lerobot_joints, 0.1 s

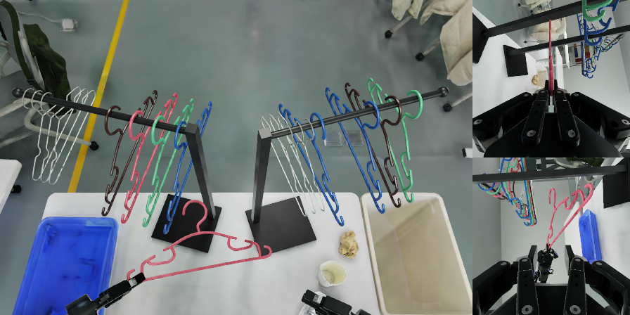R joints -17 -55 65 101 123 -35 -40, 259 -186 335, 48 88 -5, -8 -1 -100, 39. L joints 22 55 -80 -106 -121 32 28, 295 229 341, 59 -78 -20, -5 -29 96, 6. Camera 159 -25 1223, 48 2 -88, 2 -100 -1
{"right_j1.pos": -17.3, "right_j2.pos": -55.4, "right_j3.pos": 64.8, "right_j4.pos": 100.7, "right_j5.pos": 122.9, "right_j6.pos": -35.4, "right_j7.pos": -39.7, "right_grip.pos": 45, "left_j1.pos": 22.0, "left_j2.pos": 55.4, "left_j3.pos": -79.5, "left_j4.pos": -105.5, "left_j5.pos": -121.3, "left_j6.pos": 31.9, "left_j7.pos": 28.0, "left_grip.pos": 7}

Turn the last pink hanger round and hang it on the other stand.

{"right_j1.pos": -17.3, "right_j2.pos": -55.4, "right_j3.pos": 64.8, "right_j4.pos": 100.7, "right_j5.pos": 122.9, "right_j6.pos": -35.4, "right_j7.pos": -39.7, "right_grip.pos": 45, "left_j1.pos": 16.8, "left_j2.pos": 52.8, "left_j3.pos": -76.2, "left_j4.pos": -103.7, "left_j5.pos": -123.1, "left_j6.pos": 35.4, "left_j7.pos": 27.4, "left_grip.pos": 0}
